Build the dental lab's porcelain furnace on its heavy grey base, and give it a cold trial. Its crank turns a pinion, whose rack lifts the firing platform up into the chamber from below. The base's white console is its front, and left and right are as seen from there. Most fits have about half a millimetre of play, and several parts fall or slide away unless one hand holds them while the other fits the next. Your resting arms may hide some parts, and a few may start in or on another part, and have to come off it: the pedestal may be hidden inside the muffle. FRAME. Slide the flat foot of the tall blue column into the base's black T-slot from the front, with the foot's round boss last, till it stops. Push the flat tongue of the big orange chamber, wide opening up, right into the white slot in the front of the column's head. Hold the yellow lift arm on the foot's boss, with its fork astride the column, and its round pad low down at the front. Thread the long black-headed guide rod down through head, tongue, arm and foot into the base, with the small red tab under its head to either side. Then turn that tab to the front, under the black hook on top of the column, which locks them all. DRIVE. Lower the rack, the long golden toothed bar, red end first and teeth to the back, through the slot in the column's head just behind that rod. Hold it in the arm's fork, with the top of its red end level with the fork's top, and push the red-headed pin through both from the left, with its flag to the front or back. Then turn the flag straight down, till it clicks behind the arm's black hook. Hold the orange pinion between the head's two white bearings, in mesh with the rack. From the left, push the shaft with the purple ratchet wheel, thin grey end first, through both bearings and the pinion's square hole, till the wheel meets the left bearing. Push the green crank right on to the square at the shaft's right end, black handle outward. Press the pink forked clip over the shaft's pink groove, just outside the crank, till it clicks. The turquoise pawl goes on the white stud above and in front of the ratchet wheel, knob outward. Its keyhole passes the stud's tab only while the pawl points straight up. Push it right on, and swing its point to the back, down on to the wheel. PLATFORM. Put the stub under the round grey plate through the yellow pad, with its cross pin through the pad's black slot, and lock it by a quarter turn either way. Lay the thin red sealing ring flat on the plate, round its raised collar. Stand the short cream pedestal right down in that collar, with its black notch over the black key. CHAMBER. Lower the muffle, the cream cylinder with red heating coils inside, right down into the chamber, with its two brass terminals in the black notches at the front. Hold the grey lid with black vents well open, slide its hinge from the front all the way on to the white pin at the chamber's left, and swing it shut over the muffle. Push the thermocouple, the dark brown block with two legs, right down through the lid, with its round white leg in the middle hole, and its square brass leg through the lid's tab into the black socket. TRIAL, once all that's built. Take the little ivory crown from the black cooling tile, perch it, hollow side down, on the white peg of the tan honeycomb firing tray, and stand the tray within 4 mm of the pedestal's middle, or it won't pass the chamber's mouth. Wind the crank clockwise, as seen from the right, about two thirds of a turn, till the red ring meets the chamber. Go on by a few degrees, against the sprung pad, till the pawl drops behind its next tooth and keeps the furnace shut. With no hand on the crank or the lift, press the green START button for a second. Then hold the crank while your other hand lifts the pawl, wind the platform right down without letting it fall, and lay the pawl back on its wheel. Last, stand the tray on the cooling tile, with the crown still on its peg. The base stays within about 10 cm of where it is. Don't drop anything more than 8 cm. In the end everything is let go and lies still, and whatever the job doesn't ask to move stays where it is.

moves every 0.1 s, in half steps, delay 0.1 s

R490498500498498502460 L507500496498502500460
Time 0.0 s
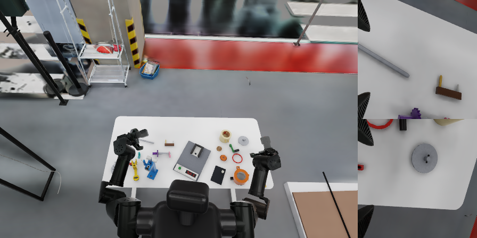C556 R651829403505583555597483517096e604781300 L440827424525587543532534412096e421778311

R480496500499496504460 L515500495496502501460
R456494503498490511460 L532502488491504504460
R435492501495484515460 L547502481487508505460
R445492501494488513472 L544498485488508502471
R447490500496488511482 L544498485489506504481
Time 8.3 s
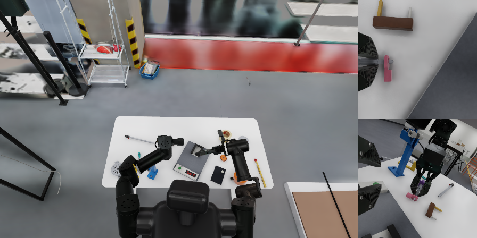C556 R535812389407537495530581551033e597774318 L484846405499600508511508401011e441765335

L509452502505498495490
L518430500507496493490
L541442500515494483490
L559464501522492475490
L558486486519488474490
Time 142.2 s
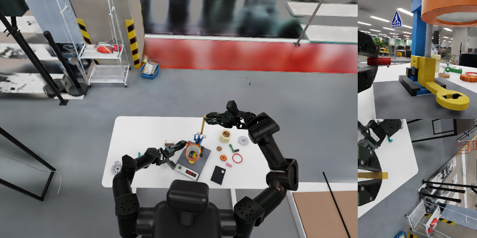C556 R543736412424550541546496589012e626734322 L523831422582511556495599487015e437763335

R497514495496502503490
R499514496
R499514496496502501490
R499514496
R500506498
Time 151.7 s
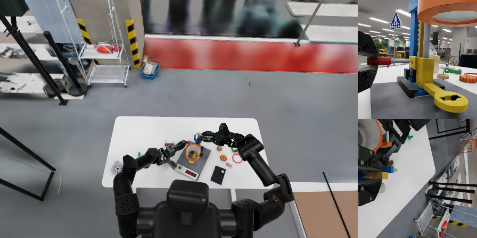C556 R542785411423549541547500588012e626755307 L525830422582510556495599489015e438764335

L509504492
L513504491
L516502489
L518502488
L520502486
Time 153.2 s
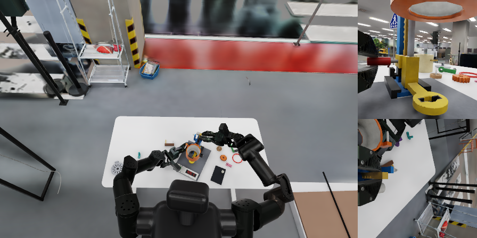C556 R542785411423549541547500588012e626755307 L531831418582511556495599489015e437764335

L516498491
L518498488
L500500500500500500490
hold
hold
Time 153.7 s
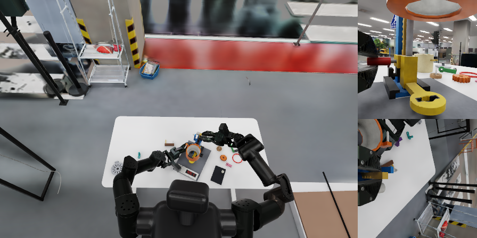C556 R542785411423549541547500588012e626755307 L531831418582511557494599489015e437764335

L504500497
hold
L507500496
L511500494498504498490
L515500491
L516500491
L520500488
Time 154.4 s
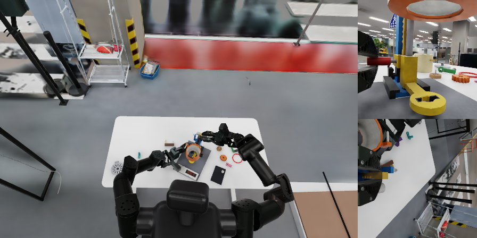C556 R542785411423549541547500588012e626755307 L531831418582511556495599488015e438764335

L524500485
L500500500500500500490
hold
hold
L504500497
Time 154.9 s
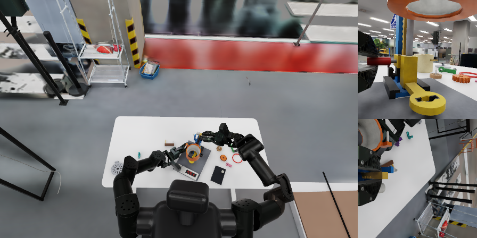C556 R542785411423549541547500588012e626755307 L531831418582511557495599489015e438764335

L504500497
hold
L500500500498504498490
L502500500
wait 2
L502502498
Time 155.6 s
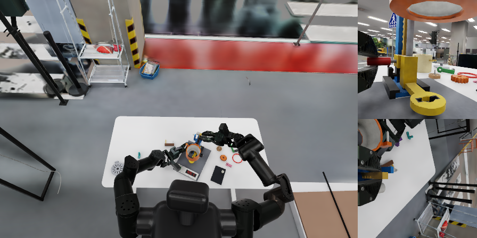C556 R542785411423549541547500588012e626755307 L531831418583511555495599488015e438764335

L504500497
L504500497
L504498497
L504498497
L504498497
L505500497
L505500497
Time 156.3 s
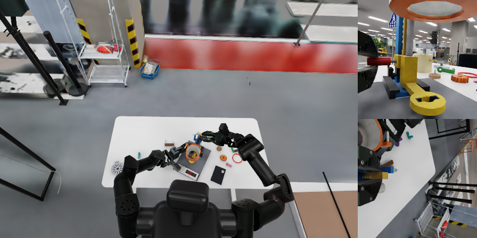C556 R542785411423549541547500588012e626755307 L531831418583511555495599488015e438764335

L505500497
L505500497
L505500497
L505500495
L505500495
L507498495
L507498495
L511500494
L515500491
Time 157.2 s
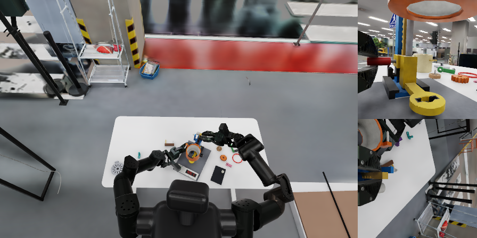C556 R542785411423549541547500588012e626755307 L532831418582511556495599488015e438764335

L518500490
L522500488
L500500500500500500490
hold
hold
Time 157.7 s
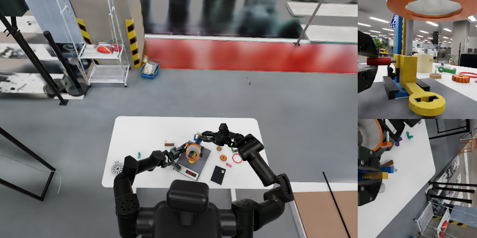C556 R542785411423549541547500588012e626755307 L532831418582511556495599488015e438764335

hold
hold
L500500500
L496500503500502498490
L496500503
hold
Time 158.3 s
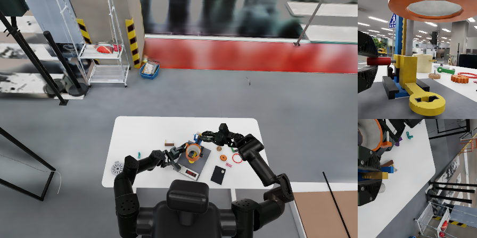C556 R542785411423549541547500588012e626755307 L532831418583511555495599488015e439764335

L498500502
L498500500
L500500498
hold
L500498500
hold
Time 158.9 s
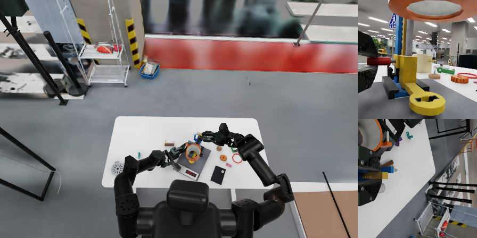C556 R542785411423549541547500588012e626755307 L532831418583510555496599488015e439765335

hold
hold
L502500500
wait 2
L502500498
hold
L502500498
L502498498
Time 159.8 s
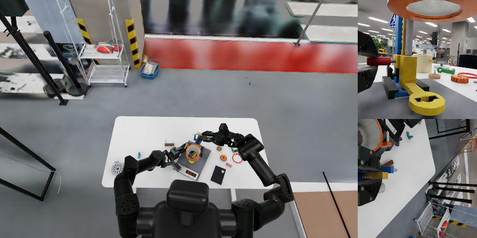C556 R542785411423549541547500588012e626755307 L532831418582510556495599488015e438765335

L504498497
L505498497
L509500496
L511500494
L513500493
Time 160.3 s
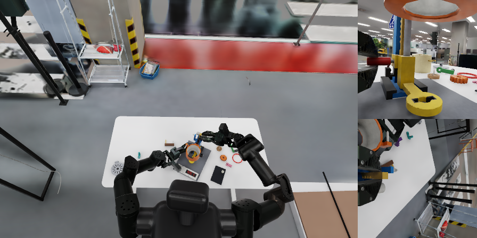C556 R542785411423549541547500588012e626755307 L532831418582510556495599488015e438765335

L511498494
L509498494
L509500496
L507500496
L507498496
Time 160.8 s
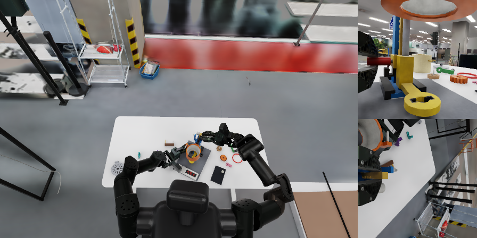C556 R542785411423549541547500588012e626755307 L533831417582510556495599488015e439765335

L507498496
L507500496
L507500495
R500500500500500500514 L502498498504502497490
R500500500500500500513 L496498501507502496490
R500500500500500500511 L498500500507502496490
L502500500507500496490
L502502500
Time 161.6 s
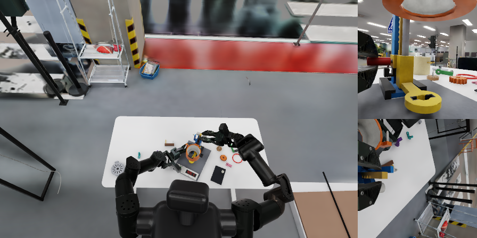C556 R542785411423549541547500588023e626755307 L533831417583506555497600493015e441766334

L504502497
L504500497
L504500497
hold
hold
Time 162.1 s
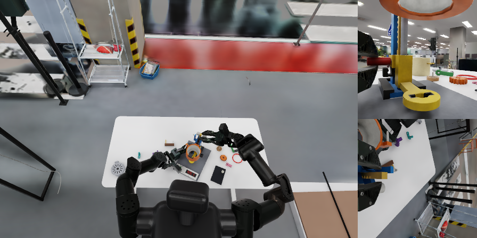C556 R542785411423549541547500588024e626755307 L534831417583505556498600494015e441766334

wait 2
L498502500495500503490
L495502503491500504490
L495500503485500507490
L496500501482500510490
L496500503478500512490
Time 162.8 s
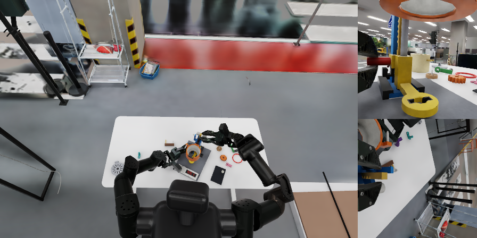C556 R542785411423549541547500588024e626755307 L534831417583513555494599486015e438764335

L496500503473500516490
L496500501471500516490
L496498501471500516490
L494500501471500516490
L496500503471500518490
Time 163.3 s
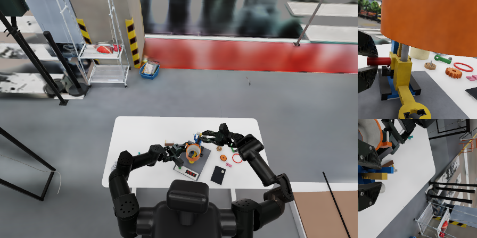C556 R542785411423549541547500588024e626755307 L534832417579538548481590461015e432756338

L496500503471500518490
L495500503471500516490
L495500503471500516490e510486510
L496500503471500516490e516488511
L496500503471498516490
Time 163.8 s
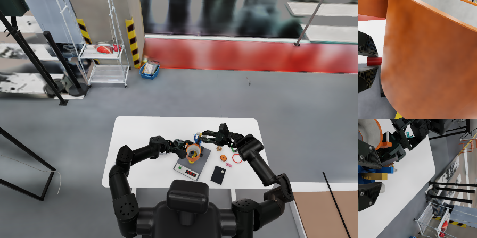C556 R542785410423549541547500588024e626755307 L533832416572561533467572439015e434750342

L496500503471498516490
L496500503471500516490
L497500505471500516490
L495500505471500518490
L495500503471498518490
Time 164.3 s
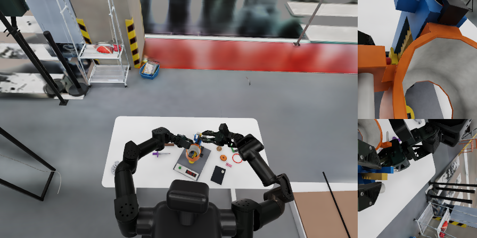C556 R542785410423549541547500588024e626755307 L533832416561578513458547422015e443747346

L497500505484498509490
L497500505
L496502503
L495500503
L496500503
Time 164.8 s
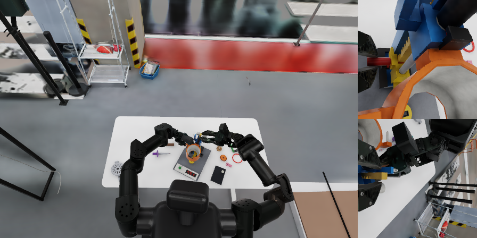C556 R542785410423549541547500588024e626755307 L533832416557582505455536418015e451746347

L495500503
L496500503
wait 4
L498500500500500500514
L498500500500500500512
L498500500500500500510
hold
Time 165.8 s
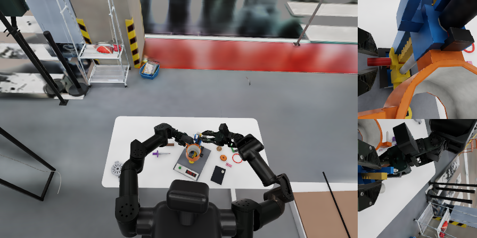C556 R542785410423549541547500588024e626755307 L533832416557582505456536418023e451746347

hold
hold
hold
R507494496500500500540 L494492499500500500511
R516488491500500500540 L487484498500500500511
R535480481502500498539 L471464500500500500509
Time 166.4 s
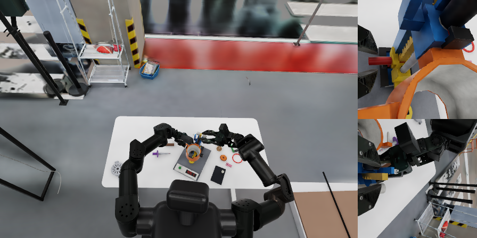C556 R543785410423550541547500588043e627754307 L532832416557582505456536418030e449745347

R550474474501498496521 L459448498498498500500
R543476479501498496510 L464454503
R528500488504496487500 L455476497496492503500
R516520487504492481500 L440496485491486506500
R512526487504492477500 L430500485489482506500
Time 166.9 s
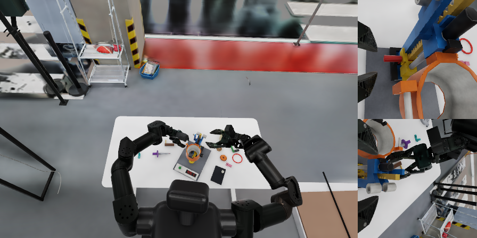C556 R551783405426555539545496589072e632749302 L521824415555583505460533414036e437740347

R513526491504492477500 L431506483489482508500
R509526492504490477500 L433512479489484508500e449502479
R509530494504490477500 L433514479489484508500e451506477
R509528494504490479500 L433512481493482507500
R509526496504490479500 L435506478495482507500
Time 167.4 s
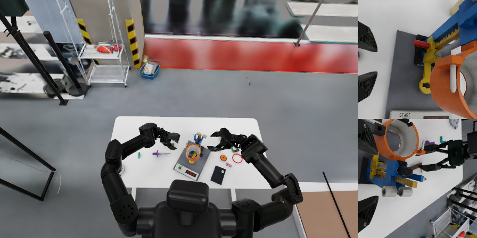C556 R554792403436568536535485592072e632747304 L503826411548587506473521406036e423738342

R511526496504490477500 L433502479495484507500
R509524496504492477500 L431502481495482507500
R509524496504492479500 L431504481497480507500
R509522496504490479500 L431504481497480505500
R512522498502490479500 L431506481497480505500
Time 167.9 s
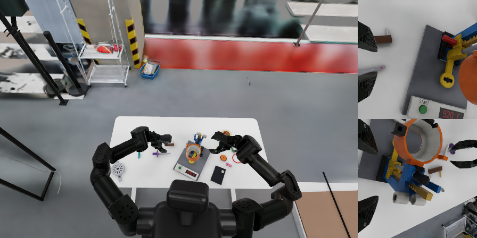C556 R558800402449579533524476594072e631746307 L485827406542590510488516402036e411735335

R510520498504490479500 L430508485498478509500
R512520498504490477500 L429508483496478509500
R511520496504490477500 L431508483496480511500e472504473
R510516498504490479500 L429508483496480513500e477506474
R509516496502488479500 L435508480496482513500
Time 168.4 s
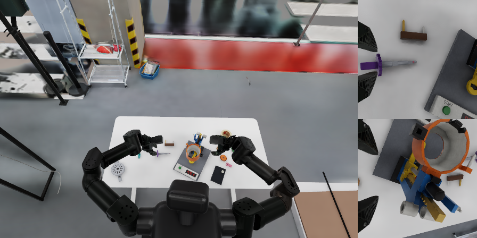C556 R562806401464588532510470595072e630745310 L466829402531594514506513401036e403734329

R513518495503486473500 L461506489497490507500
R515520495506486468500e491504514 L491502498
R513520493506484468500e489504514
R511520492504482469500
R511516494506482468500
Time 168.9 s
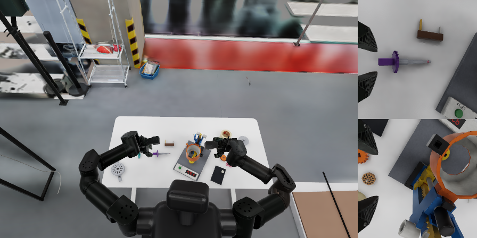C556 R567812399485594532490466594072e628744313 L460830400527595515512512401036e401734326

R509514494506482468500
R509514494506482468500
R507512496506482468500
R509512496504482469500
R510512498504482469500
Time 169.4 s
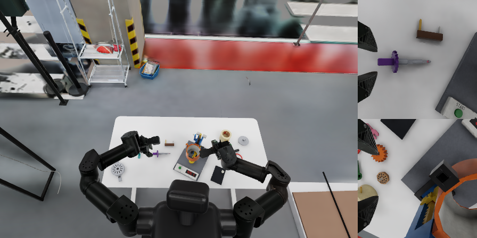C556 R571816398507593536466468589072e625744318 L460830400527595515512512401036e401734326

R514516499506482468500
R518520498504482469500
R522526496502484467500
R524526497504486467500
R523536493504486467500
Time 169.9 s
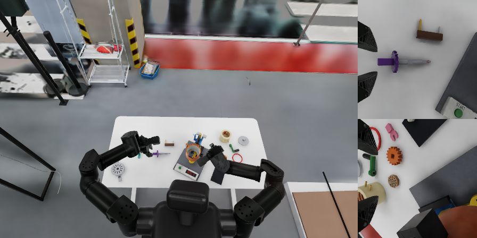C556 R576821397528586542445478581072e622744322 L460830400527595515512512401036e401734326

R527542491503486465500
R526546487504486467500
R522546486505488473500e484530499
R517540484502492479500e485528497
R511534486501494484500
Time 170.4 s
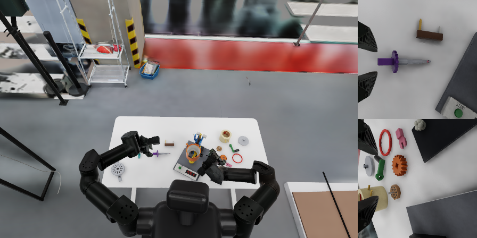C556 R583830395545573551433491573072e617749324 L460830400527595515512512401036e401734326

R508526490502494487500
R506522489502496489500
R506518491502496491500
R502516491501496494500
R505514493501498494500
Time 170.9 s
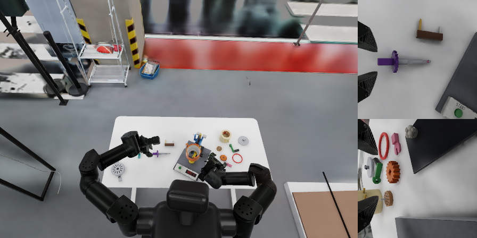C556 R584835393550568554429497570072e615753324 L460830400527595515512512401036e401734326

R503514495501496494500
R505516493501496494500
R503510495
R500506498
hold
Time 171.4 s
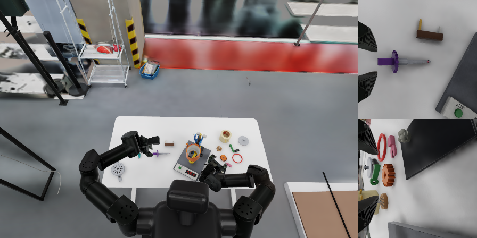C556 R585839392552565556427499568072e614755323 L460830400527595515512512401036e401734326

hold
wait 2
R510512510
R520522520
R517516513
R513514514
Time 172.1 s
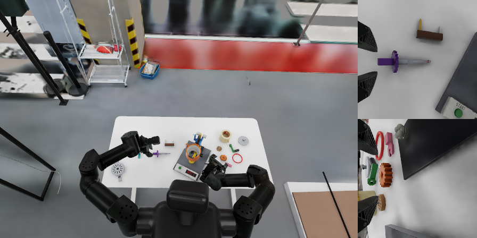C556 R587841394552565556427499568072e614755323 L460830400527595515512512401036e401734326

R513518516
R515516515
R511514512
R508510511
R508510509
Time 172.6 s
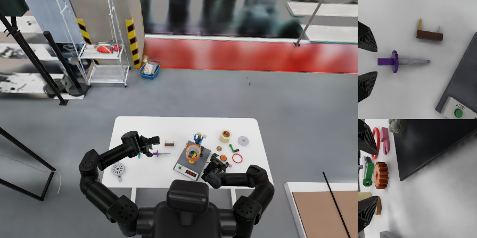C556 R591845397552564556427499568072e613757323 L460830400527595515512512401036e401734326

R508510509
R506510509
R506508509
R503506505
hold
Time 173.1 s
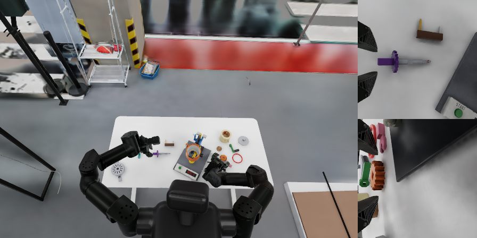C556 R593847399552564556427499568072e612757323 L460830400527595515512512401036e401734326

hold
hold
hold
R500500500500500500460
R500500500500500500460
R500500500500500500460
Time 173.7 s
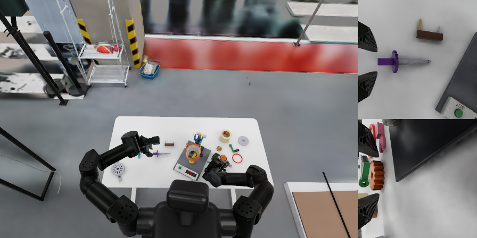C556 R593848399552565556427499568058e612757323 L460830400527595515512512401036e401734326

R500500500500500500460
R500500500500500500460
R500500500500500500460
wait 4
R500488500
R500478500
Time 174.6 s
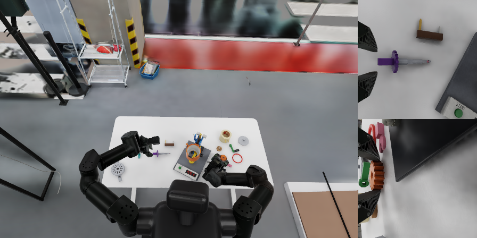C556 R593848399552565556427499568051e612757323 L460830400527595515512512401036e401734326

R503464504497504507490
R505456505492508512490
R507466507490512522490
R505484507489514529490
R505490503488516531490
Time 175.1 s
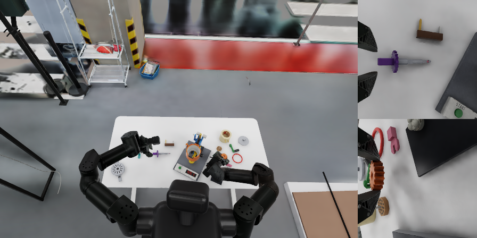C556 R592842399548573550430497572051e617752322 L460830400527595515512512401036e401734326

R498486502490516533490
R496482501492516532490
R497484496494518532490
R497482496494520532490
R497484495492520530490
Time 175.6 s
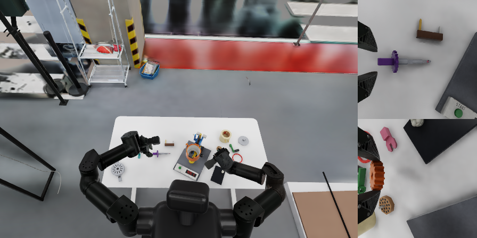C556 R591839398528589535446485583051e624746318 L460830400527595515512512401036e401734326

R499484496492518530490
R502486498492518530490
R511490502490520531490
R512494508488518531490
R514496509488518531490
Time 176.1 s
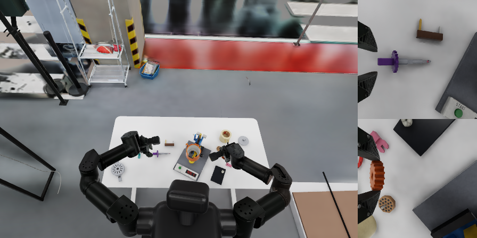C556 R589837397508597524463480591051e628744314 L460830400527595515512512401036e401734326

R512498510490518531490
R511500506490516531490
R509500504488516531490
R509500502488518531490e499516494
R502502500490518531490e496518493
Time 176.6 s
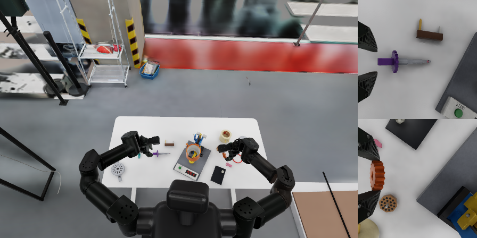C556 R591836399479597514485483597051e629743313 L460830400527595515512512401036e401734326

R496504493488516531490
R496502493488516531490
R497498496490518531490
R497498495490520531490
R499496496490520531490
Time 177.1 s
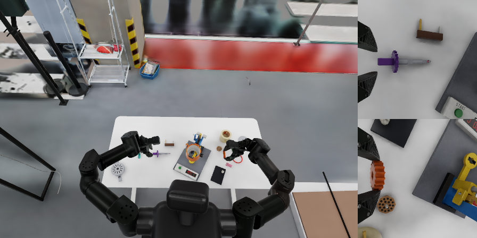C556 R589836398453588510504491599051e628747312 L460830400527595515512512401036e401734326

R502496498492520530490
R502508500494514520490
R502518498496506509490
R496518499497502507490
R500516500499502504490
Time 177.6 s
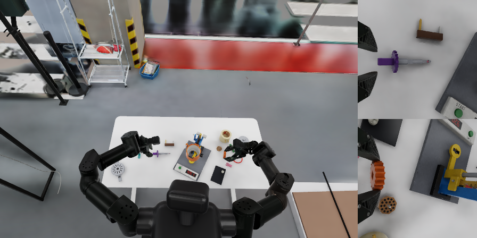C556 R589837398439579512517498598051e626751312 L460830400527595515512512401036e401734326

R500516500499504504490
R500514500499504504490
R500512500499502504490
R498506500
hold
